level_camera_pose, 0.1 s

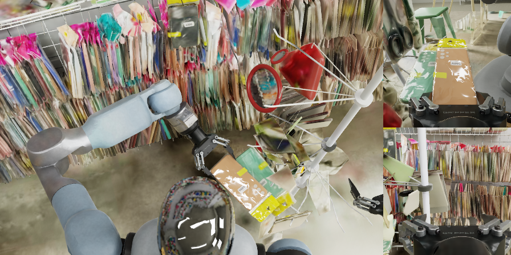R 475 1322 401, -30 26 92, 95 -2 32, 104. L 102 1476 458, 61 58 -54, -73 13 -67, 83. Camera 2040, 0 93 37, 100 0 0
R619831350470526592595498532104 L526869365561558446427513433083

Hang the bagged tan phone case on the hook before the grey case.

L514866364567556451432518429042
